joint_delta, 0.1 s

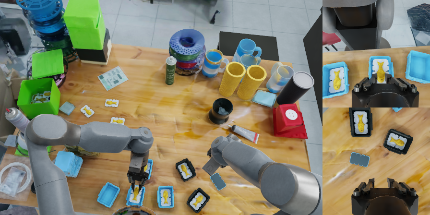R joints -87 -70 34 122 24 6 -25, 401 -267 139, 20 -7 -98, 61 79 7, 34. L joints 135 66 -84 -104 -23 -31 69, 247 71 56, -49 5 -87, 9 100 0, 21. Camera 42 -43 1233, 48 3 -88, 10 -99 2

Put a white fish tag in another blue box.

R500500500500500500500501 L519503506502518505486479
